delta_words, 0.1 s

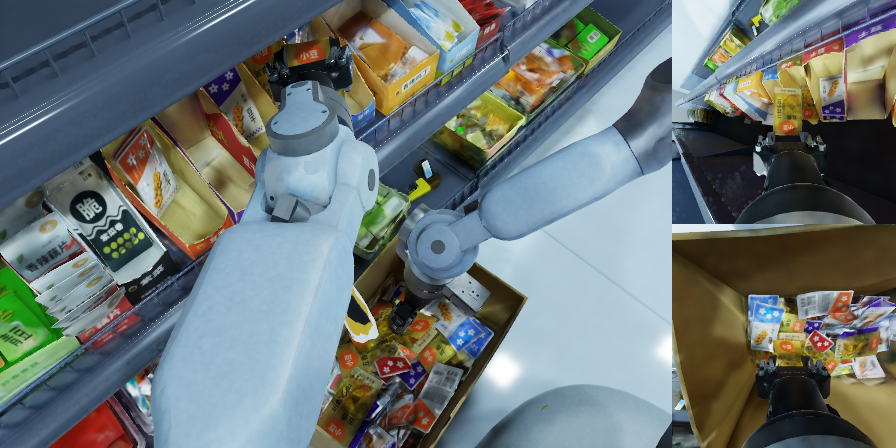R 127 929 376, -7 100 3, -65 -2 -76, 58. L -36 461 556, -7 31 95, -98 17 -13, 58. Camera 1179, 0 85 53, 100 0 0

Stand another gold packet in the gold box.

R right 1 away 3 tipaway 0 close 6 L left 13 down 12 away 2 tipaway 0 close 6
